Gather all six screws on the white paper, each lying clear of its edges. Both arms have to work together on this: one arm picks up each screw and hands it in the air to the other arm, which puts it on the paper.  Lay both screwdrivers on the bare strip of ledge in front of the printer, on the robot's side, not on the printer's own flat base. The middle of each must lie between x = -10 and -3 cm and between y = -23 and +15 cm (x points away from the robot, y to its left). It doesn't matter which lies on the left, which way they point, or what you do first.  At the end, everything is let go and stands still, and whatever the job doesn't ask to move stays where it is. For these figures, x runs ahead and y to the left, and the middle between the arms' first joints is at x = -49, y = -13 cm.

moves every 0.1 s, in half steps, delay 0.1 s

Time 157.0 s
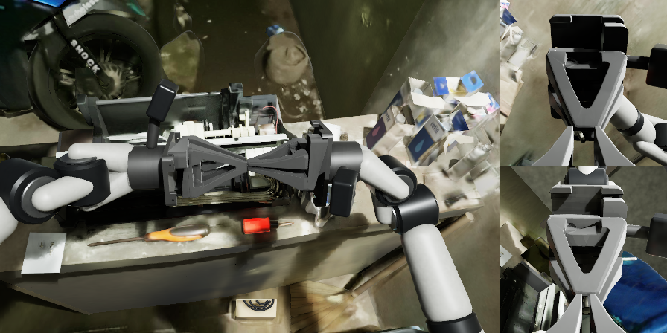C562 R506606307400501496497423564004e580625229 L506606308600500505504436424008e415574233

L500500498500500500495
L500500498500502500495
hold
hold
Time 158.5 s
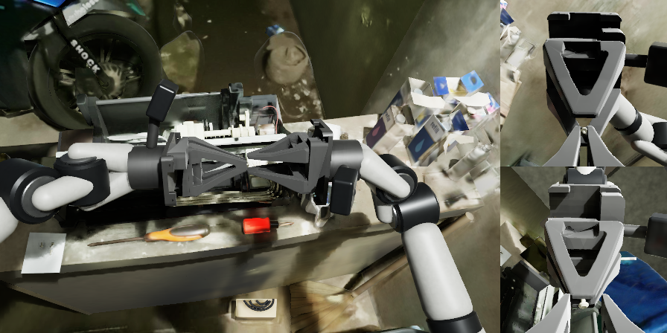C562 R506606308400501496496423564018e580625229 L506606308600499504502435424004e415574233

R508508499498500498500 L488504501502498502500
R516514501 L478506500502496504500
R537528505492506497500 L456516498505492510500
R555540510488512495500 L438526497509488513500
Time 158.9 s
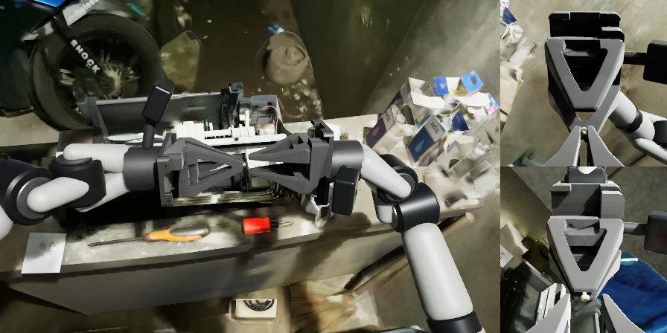C562 R507606308400501496496424565018e580625228 L504606308600501505504436423004e414573231

R563548509483514493500 L431540494511486517500
R557550507479514494500 L433548493512484519500
R551540506483514493500 L443540495511484517500
R551538506483514493500 L443538495513484517500
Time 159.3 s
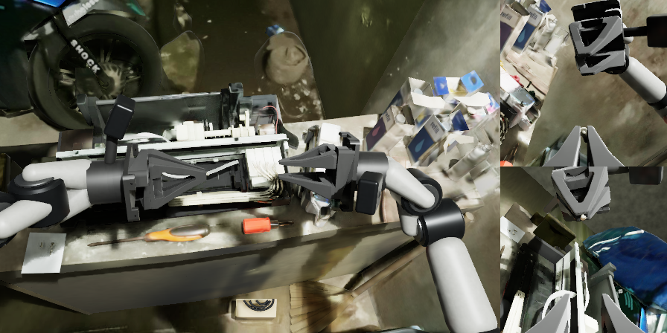C562 R519615310400506504499432573018e585625223 L491613307598511515519444419004e410570225

R555538506481514494500 L441542493514484519500
R551538506483514493500 L445542492511484517500
R549538506483514493500 L443542493511484517500
R553538506481514494500 L443542493514484519500
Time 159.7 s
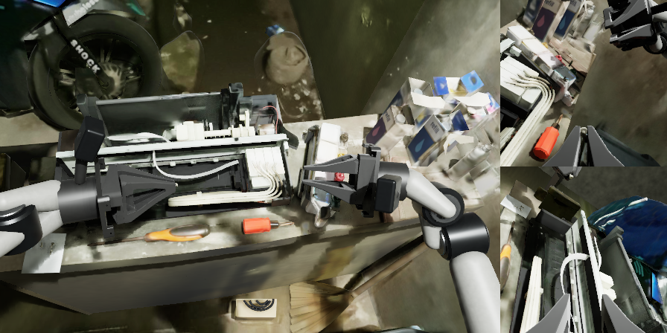C562 R529623312401512513503441580018e590624218 L481621306594520527534455417004e407567219

R553536506483514493500 L443540495512484519500
R551538506483514493500 L445540492512484519500
R555542508481516494500 L443540493514482519500
R553538508484516495500 L445540492511484517500
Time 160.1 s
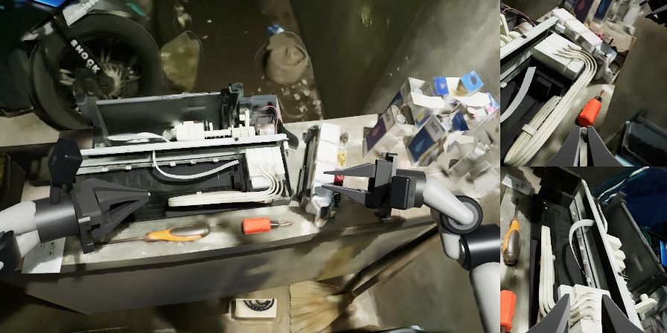C562 R539629313404518520508450586018e593623215 L469628306587529540548468418004e406565214

R555542508481514494500 L445540490511484517500
R557546507479514494500 L439540493514484519500
R555540508481514494500 L443540493511484517500
R551542508481514494500 L439542493511484517500
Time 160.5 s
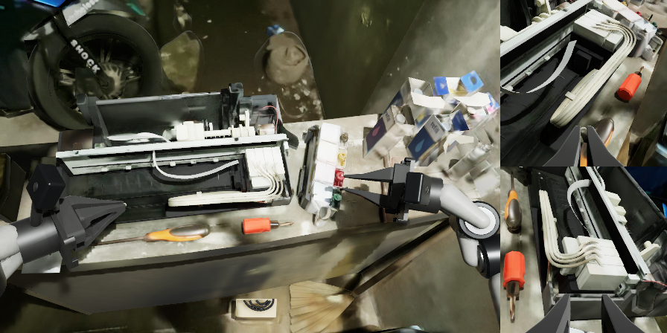C562 R549637316407525526515461591018e596621213 L459636304578535552560482422003e405564211

R551546510481516494500 L437544493514482519500
R549542510483516493500 L439542493512482519500
R541546515483516491500 L441542491510484519500
R540554521481516492500 L437540493514484519500
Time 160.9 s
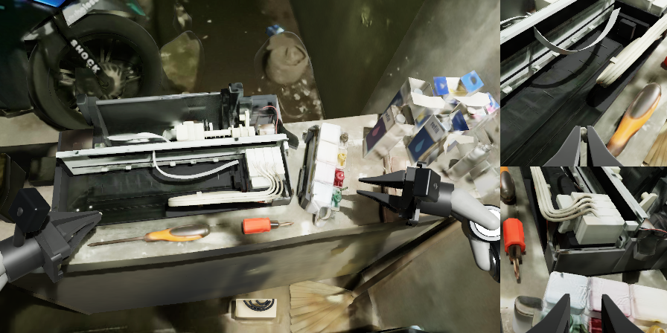C562 R558644318411532532523472593018e598620212 L448644304567539563570497429003e405566210

R536552521483514491500 L439538491511484517500
R522546526485512491500 L443542489511484517500
R517548531483514491500 L441542491514484519500
R510544527483514493500 L443542491511484517500
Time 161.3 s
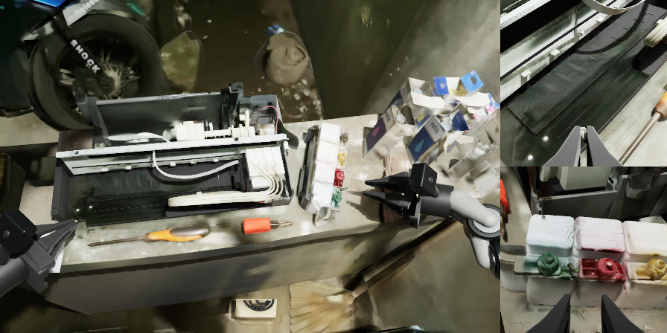C562 R565655322416542536531482593018e597619215 L436652302553541574577513438003e405569209

R506540522485514493500 L451540490509488513500
R502538520485514491500 L449540488511490513500
R499534516485512491500 L445540488509488513500
R497526512487510493500 L457540484505492508500
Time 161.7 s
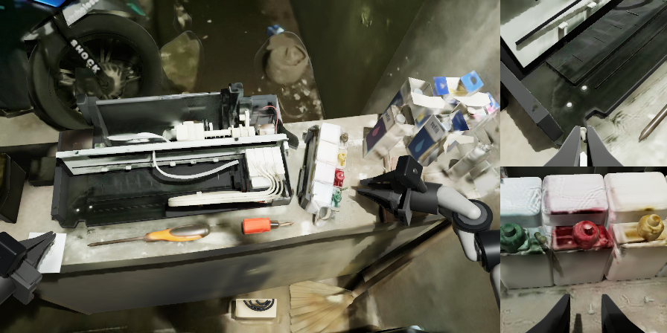C562 R565664326422550538539492592018e596618219 L425660300542541581580526446003e405575209

R499520510490510495500 L471532488506496503500
R497518506494508497500 L473528490504496504500
R494516504496504496500 L479524490
R496512502496502496500 L485512493502498502500
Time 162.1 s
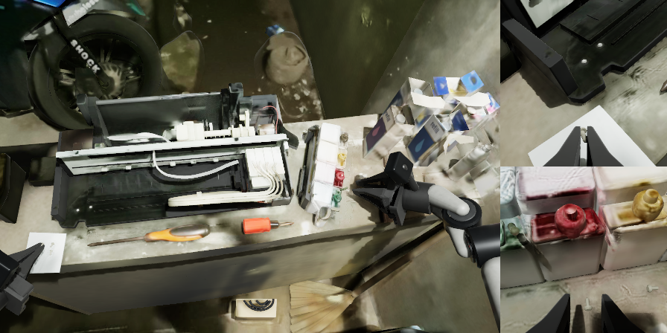C562 R565668328425554539545497589018e595618220 L419667298537540584581529450003e405580210

R498508504 L488510497
R502508504498504496500 L492510497
R500512502 L492512495
R500510500 L494510495
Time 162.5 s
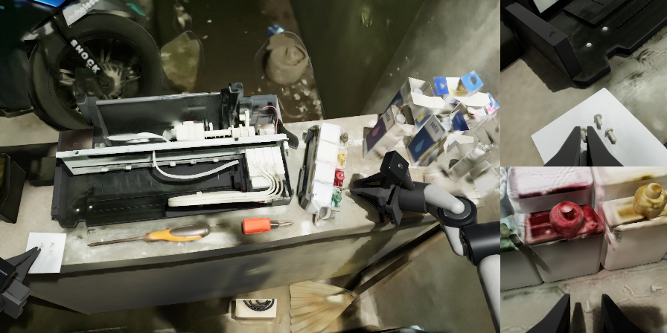C562 R564669328427556539546499589018e595618221 L416670297536540584582530451003e406583210

R498508502 L494508497
R502508502498502498500 L494508497
R500508502 L498506496
R500506502 L498504498
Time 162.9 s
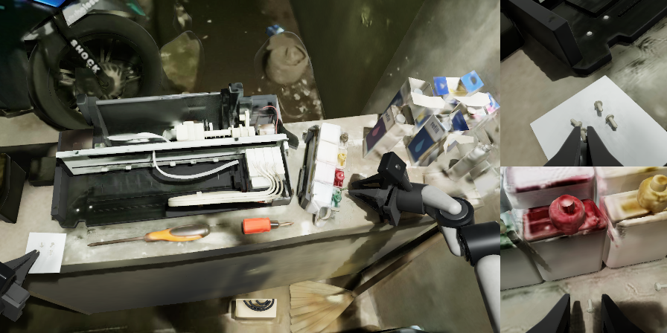C562 R564670328427556538546500589018e594619221 L415672296536540584582530451003e406584210

R502508502 L500504500
R502508500
R502506500
hold
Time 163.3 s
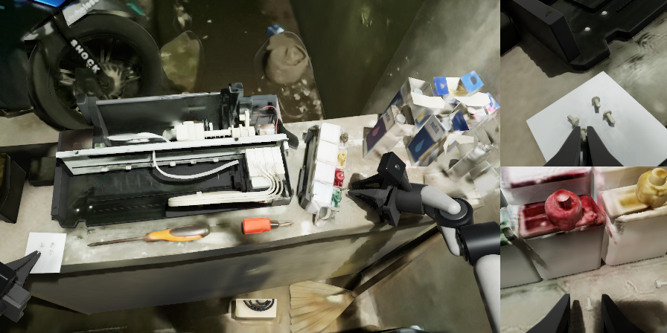C562 R564671328427556538547500588018e594619221 L415673296536540584582530451003e406585210

R500504500
R500504500
hold
hold
hold
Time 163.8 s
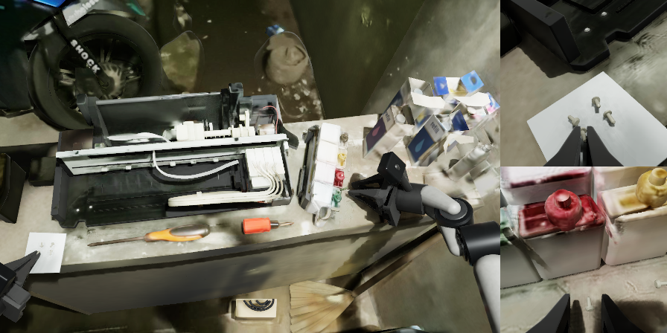C562 R564671328427556539547500588018e594619221 L415672296536540584581531451003e406585210

hold
hold
hold
R500506502 L500500500500500500514
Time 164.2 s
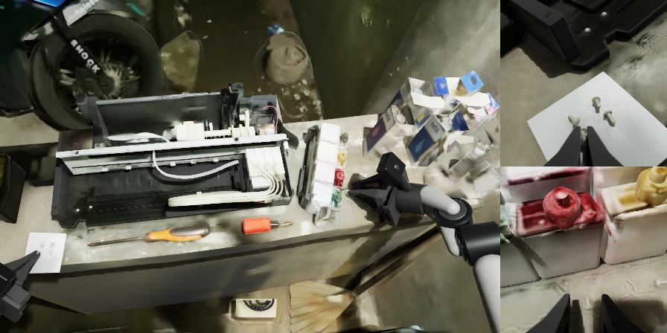C562 R564671328427557539547500588018e594619221 L415672296536540584581531451003e406585210

R498508504 L500500500500500500508
R497506506
R498502506
R500500506
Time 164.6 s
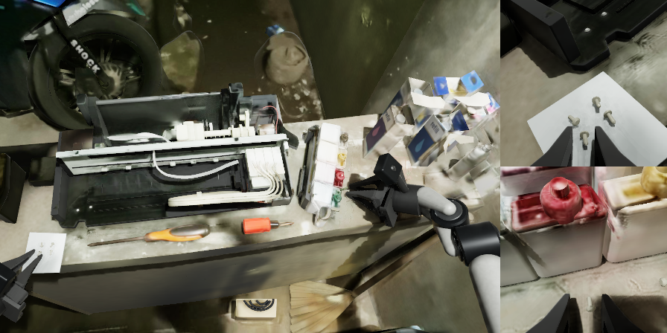C562 R564673328427557538547500588018e593619222 L415672296536540584581531451012e406585210

R502502504
R502502502
R502502502
hold
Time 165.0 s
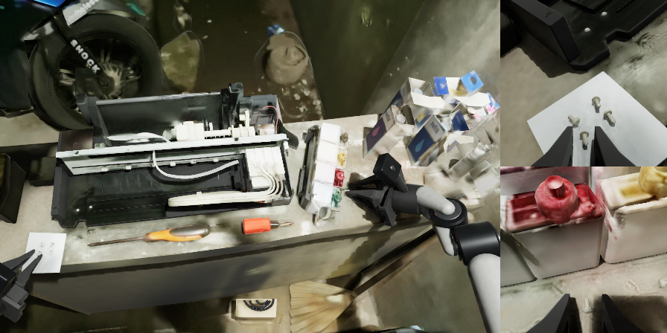C562 R564674329427557539547500588018e593619223 L415672296536540584581531451012e406585210

R500502502
hold
hold
hold
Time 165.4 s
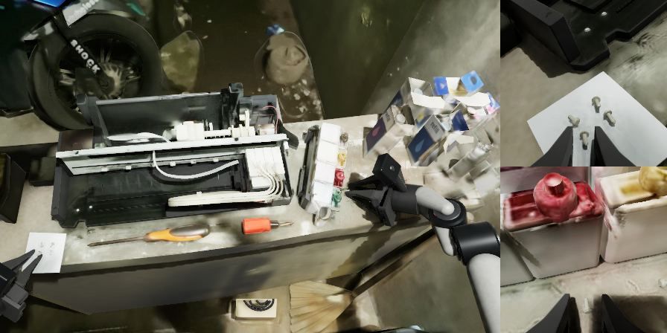C562 R564674329427557539547500588018e593619223 L415672296536540584581531451012e406585210

hold
hold
R502502500
R502504500
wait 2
R502504498
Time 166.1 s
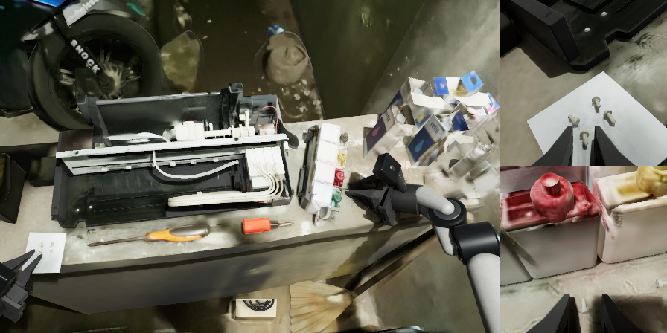C562 R564674329427557539547500588018e592619223 L415672296536540584581531451012e406585210

R500504498
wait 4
R500502498500500498495
R500502498500500498495
R500498500502500500493
R500498500500500500495
R500498500500500500495
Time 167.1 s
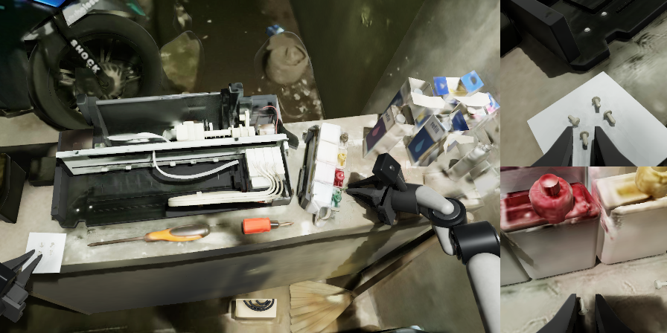C562 R564674330428557539547499588008e592619223 L415672296536540584581531451012e406585210

R500498500500500500495
hold
hold
hold
R500498500500500500506
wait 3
R500496500 L504492502500502498500
R500494500 L510482501498504496500
